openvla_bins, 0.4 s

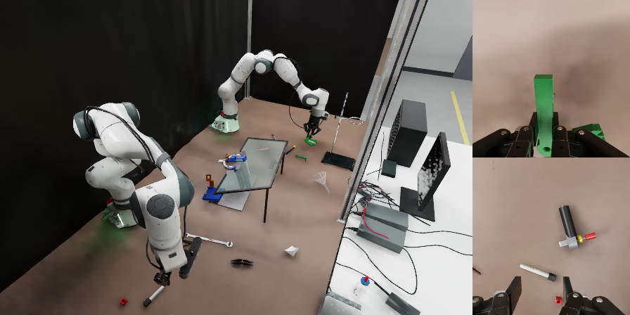R -218 388 892, -9 77 63, -28 59 -76, 52. L 540 -154 1985, -16 87 47, 76 41 -51, 19. Camera 1122, 0 -80 -60

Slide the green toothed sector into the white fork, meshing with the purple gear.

131 111 148 127 99 118 150 106 115 98 128 105 137 0
